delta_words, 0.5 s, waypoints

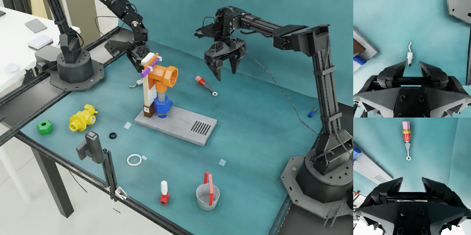R 168 687 958, 8 99 -12, 81 1 59, 63. L -135 746 1045, 1 100 -2, -50 2 86, 41. Camera 796, 0 69 73, 100 0 0

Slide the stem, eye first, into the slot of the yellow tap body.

R right 0 tipaway 0 open 1 L left 37 up 19 near 55 tipaway 1 ccw 8 tipright 1 open 9
